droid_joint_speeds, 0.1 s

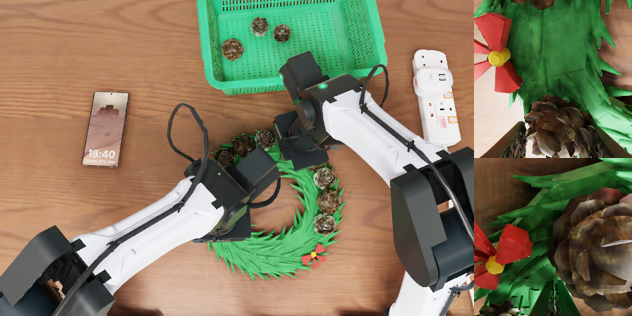R joints 24 111 75 -50 -12 94, 324 -74 42, -3 21 -98, -95 -32 -4, 0. L joints -49 94 58 -54 0 -50, 183 51 64, -1 1 -100, 4 -100 -1, 38. Camera 34 30 899, 32 -1 -95, 0 -100 1

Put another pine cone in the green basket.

[0.00, 0.00, 0.00, 0.00, 0.00, 0.00, 1.00, 0.02, -0.12, 0.24, -0.33, 0.02, 0.02, 1.00]
